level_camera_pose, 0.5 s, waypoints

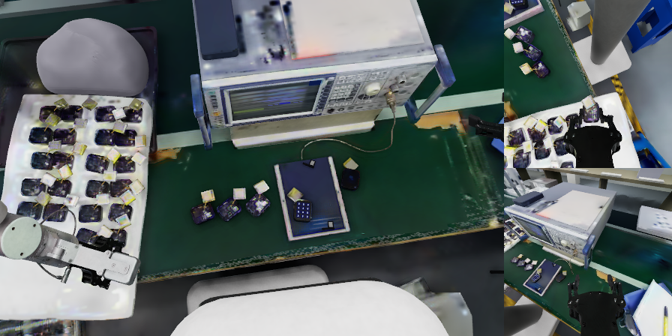R 410 588 311, -43 59 68, 83 -3 55, 70. L -269 792 74, 33 94 -9, -25 0 -97, 39. Camera 861, 0 94 33, 100 0 0
R602647328457559568583497555070 L433698269533594491475500403039

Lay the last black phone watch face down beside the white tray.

L451701293534594505514500401028
